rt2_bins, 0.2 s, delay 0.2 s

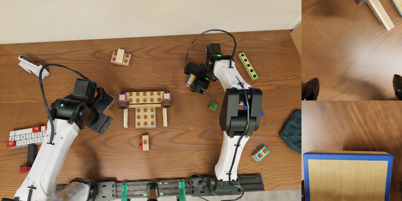R 465 -232 32, 15 23 -96, 88 -48 2, 92. L 261 194 182, 20 -4 -98, -58 -81 -9, 81. Camera 48 -5 911, 35 0 -94, -4 -100 -1

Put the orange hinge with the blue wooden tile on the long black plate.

0 128 128 128 128 128 128 117 128 128 128 128 128 128 32
